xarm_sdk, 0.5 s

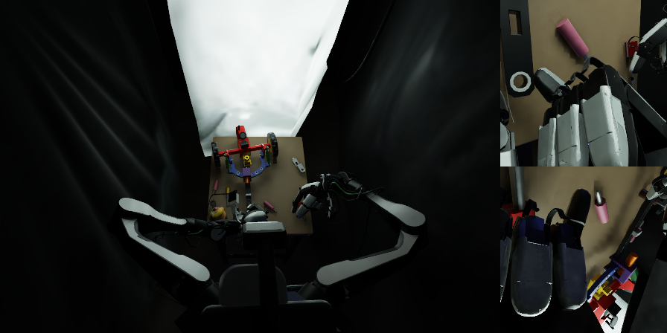R 308 -158 65, -32 94 -14, -51 -4 86, 65, tips 47 118 64, 48 28 72, 27 74 -2, 39 71 -18, 48 69 -36. L 314 32 36, 34 4 -94, 9 -100 -1, 20, tips 33 -101 64, 36 -44 71, 25 -74 9, 40 -72 -4, 57 -69 -15. Camera -100 38 1163, 49 -1 -87, 1 -100 1
right.set_servo_cartesian([307.7, -157.8, 64.7, 99.5, 29.3, -156.5])
right.set_gripper_position(585)
right.move_thumb(47.0, 118.1, 64.0)
right.move_index(48.2, 27.8, 72.0)
right.move_middle(27.2, 73.7, -2.4)
right.move_ring(39.0, 71.2, -18.0)
right.move_little(47.9, 68.8, -36.1)
left.set_servo_cartesian([313.6, 31.8, 36.2, -179.4, -20.0, 4.9])
left.set_gripper_position(172)
left.move_thumb(32.9, -101.2, 63.9)
left.move_index(36.0, -44.2, 71.4)
left.move_middle(25.2, -74.0, 8.7)
left.move_ring(40.4, -72.3, -4.4)
left.move_little(57.0, -69.2, -15.4)

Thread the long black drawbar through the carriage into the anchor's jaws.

right.set_servo_cartesian([308.0, -158.0, 64.6, 99.7, 29.3, -156.4])
right.set_gripper_position(631)
right.move_index(48.4, 28.7, 71.7)
right.move_ring(39.1, 71.2, -17.9)
right.move_little(47.8, 68.7, -36.2)
left.set_servo_cartesian([321.3, 33.4, 36.5, -178.7, -20.0, 4.3])
left.set_gripper_position(0)
left.move_thumb(33.0, -101.3, 63.9)
